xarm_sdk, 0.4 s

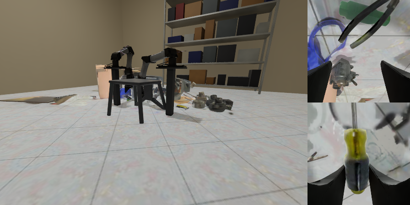R 232 167 50, 52 18 -83, -1 -98 -22, 36. L 234 397 115, -1 1 -100, -77 -64 0, 83. Camera -979 -711 366, 84 49 -24, 50 -86 1
right.set_servo_cartesian([232.2, 166.5, 50.2, -165.3, -30.6, -8.2])
right.set_gripper_position(350)
left.set_servo_cartesian([234.1, 397.1, 115.0, 180.0, 0.7, -50.5])
left.set_gripper_position(808)

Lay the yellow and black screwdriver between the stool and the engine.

right.set_servo_cartesian([225.2, 162.8, 38.1, -165.3, -30.0, -7.8])
right.set_gripper_position(176)
left.set_servo_cartesian([234.1, 397.1, 114.9, 180.0, 0.7, -50.5])
left.set_gripper_position(800)
